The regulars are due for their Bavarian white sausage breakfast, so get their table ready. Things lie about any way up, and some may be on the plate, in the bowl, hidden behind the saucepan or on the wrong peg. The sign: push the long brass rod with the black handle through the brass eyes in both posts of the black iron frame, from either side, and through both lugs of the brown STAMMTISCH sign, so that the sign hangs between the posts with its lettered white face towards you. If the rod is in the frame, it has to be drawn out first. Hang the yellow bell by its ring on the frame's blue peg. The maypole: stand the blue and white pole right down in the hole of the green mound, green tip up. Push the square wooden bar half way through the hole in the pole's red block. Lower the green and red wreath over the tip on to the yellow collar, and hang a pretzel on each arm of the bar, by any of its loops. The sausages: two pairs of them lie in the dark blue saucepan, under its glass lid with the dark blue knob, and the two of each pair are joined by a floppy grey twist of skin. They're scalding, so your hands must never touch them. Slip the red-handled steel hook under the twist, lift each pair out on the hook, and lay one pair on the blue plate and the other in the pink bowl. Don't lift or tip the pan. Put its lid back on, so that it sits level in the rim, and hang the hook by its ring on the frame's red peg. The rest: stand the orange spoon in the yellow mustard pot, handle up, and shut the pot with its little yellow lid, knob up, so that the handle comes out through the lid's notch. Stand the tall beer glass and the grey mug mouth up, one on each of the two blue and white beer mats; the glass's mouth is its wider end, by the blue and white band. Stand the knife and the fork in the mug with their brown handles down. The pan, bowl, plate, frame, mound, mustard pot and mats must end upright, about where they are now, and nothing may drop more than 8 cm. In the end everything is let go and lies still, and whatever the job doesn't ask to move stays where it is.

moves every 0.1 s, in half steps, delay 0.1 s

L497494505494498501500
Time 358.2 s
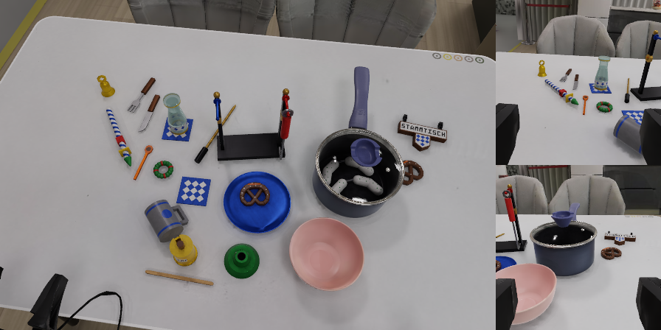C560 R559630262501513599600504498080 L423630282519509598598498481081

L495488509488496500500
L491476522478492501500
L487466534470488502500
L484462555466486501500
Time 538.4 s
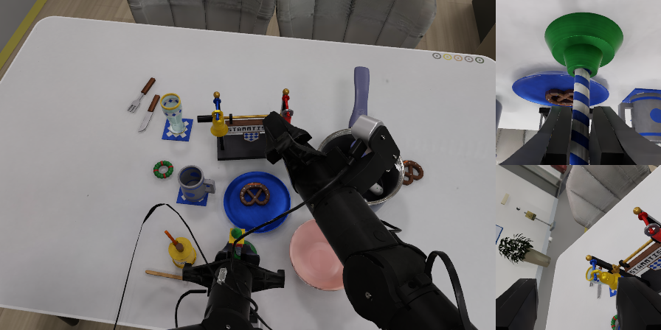C560 R512601323463524590554584500050 L495656300505570571400500507011

L501524496
L501524494
L501524494
L501522494
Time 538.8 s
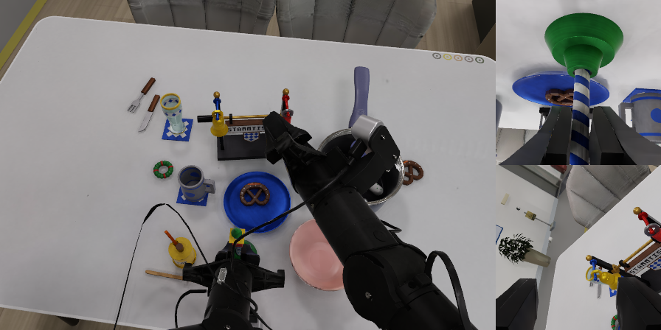C560 R512601323463524590554584500050 L495656300505570571400500507011

L501520494
L501522494
L502514500
L501508506494504501490
L501514506494504501490
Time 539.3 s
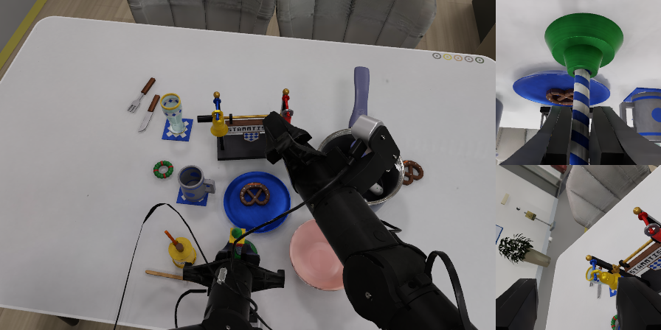C560 R512601323463524590554584500050 L495656300505570572400500508011

L499518504494502501490
L498520500
L498522498
L498522498
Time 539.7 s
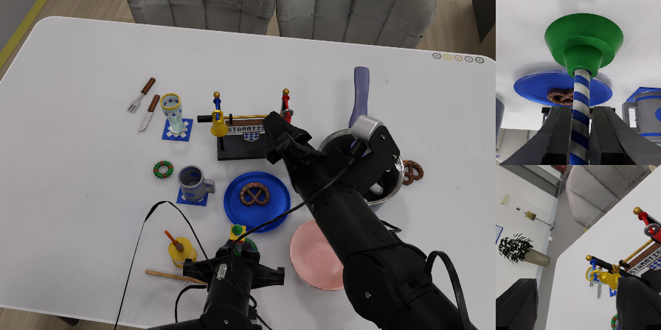C560 R512601323463524590554584500050 L496657301506570571400500509011

L497522496
L497522496
L497522496
L497522496
L497522496
L497522494
L497522494
L498518498494500501490
L500514500492500501490
L500512502490500501490
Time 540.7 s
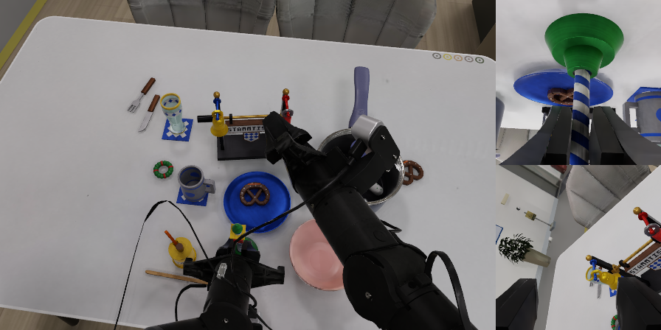C560 R512601323463524590554584500050 L496657302507570571400501509011

L503508504490500501490
L500512502492498501490
L500514500494498501490
L498514500
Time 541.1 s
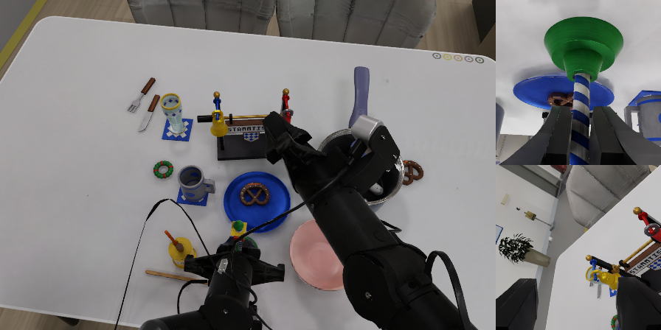C560 R512601323463524590554584500050 L496658302507572569400500510011

L498514500
L498514500
L498512498
L498512498
L498512498
L498512498
L498512498
L498512498
L498512498
L499512492
L498512486
L498512488
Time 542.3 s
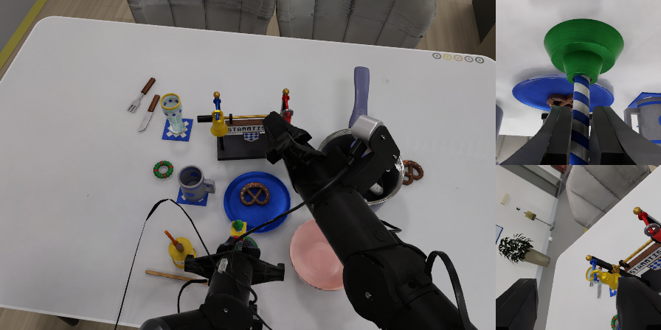C560 R512601323463524590554584500050 L496658303507572569400500509011

L499512482
L498512476
L500512474
L502512469
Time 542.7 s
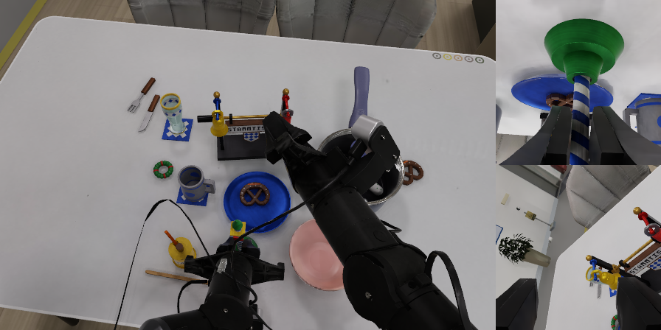C560 R512601323463524590554584500050 L496658303506572569400501508011

L502512469
L502512473
L502512475
L503512477
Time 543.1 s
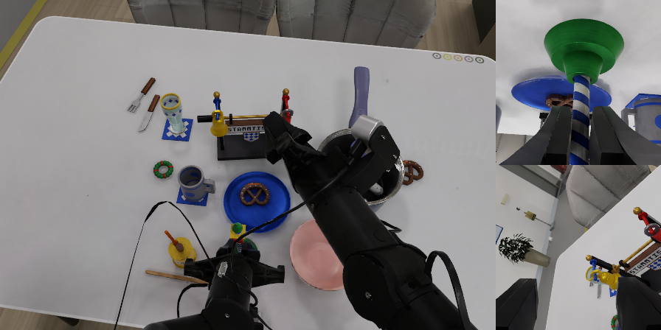C560 R512601323463524590554584500050 L496658302506572569400501507011

L503512477
L503512477
L501510480
L501510482
L501510482
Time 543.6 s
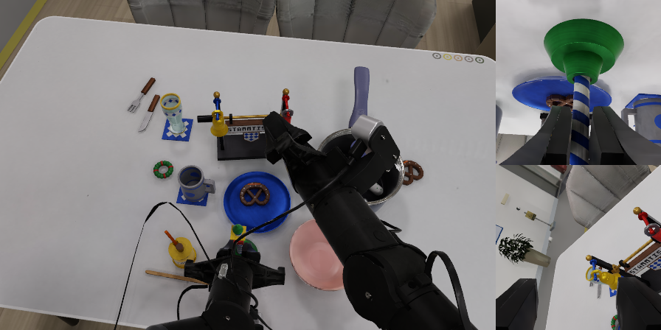C560 R512601323463524590554584500050 L496658301505572569400500508011

L504508483494500501490
L506504485490500501490
L508498489488502500490
L511494492488502500490
L510496499492502497490
L511496504
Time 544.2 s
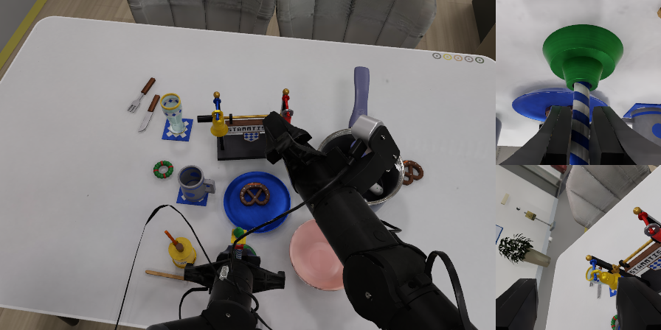C560 R512601323463524590554584500050 L495659299504576565400498508011

L509498505499500496490
L509502505
L509502505
L509502505
L509502505
